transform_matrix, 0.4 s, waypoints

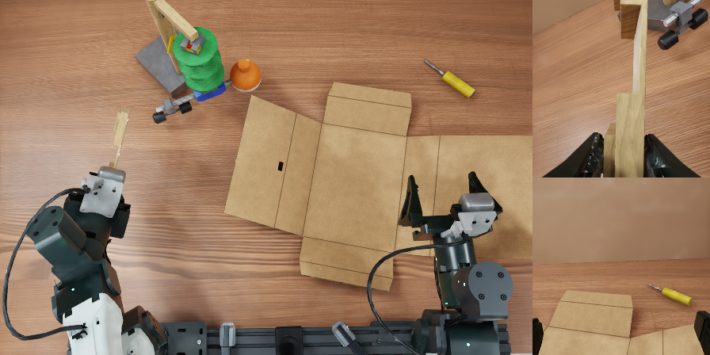R 244 -248 185, 100 4 0, 4 -100 -3, 95. L 271 324 125, 88 6 -46, -14 -91 -39, 18. Camera 20 2 890, 32 4 -95, -1 -100 -5
right matrix: -0.002 0.037 0.999 0.244 -0.033 -0.999 0.037 -0.248 0.999 -0.033 0.004 0.185; gripper: 0.095
left matrix: 0.446 -0.138 0.885 0.271 -0.408 -0.911 0.063 0.324 0.797 -0.389 -0.462 0.125; gripper: 0.018

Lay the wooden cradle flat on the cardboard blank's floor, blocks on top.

right matrix: 0.096 0.125 0.987 0.266 0.021 -0.992 0.124 -0.230 0.995 0.009 -0.098 0.218; gripper: 0.094
left matrix: 0.207 -0.262 0.943 0.285 -0.606 -0.791 -0.087 0.279 0.768 -0.553 -0.323 0.143; gripper: 0.000
